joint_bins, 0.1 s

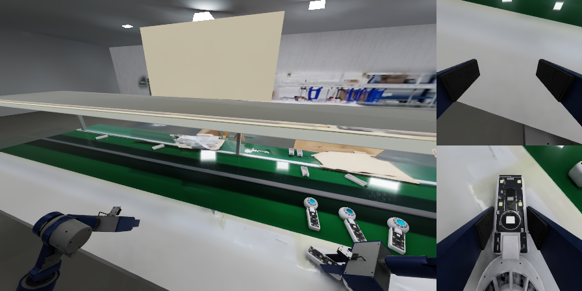R joints -104 60 133 -123 69 102 -45, 434 -411 26, 44 37 -82, 66 -75 1, 44. L joints -97 -86 113 -139 9 109 -19, 520 380 102, 62 0 -79, 0 -100 0, 86. Torso joints 454. Base. Camera 110 -8 648, 91 2 -42, 2 -100 0

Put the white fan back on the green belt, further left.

137 125 127 125 130 135 137 0 128 128 128 128 128 128 128 255 128 128 128 128
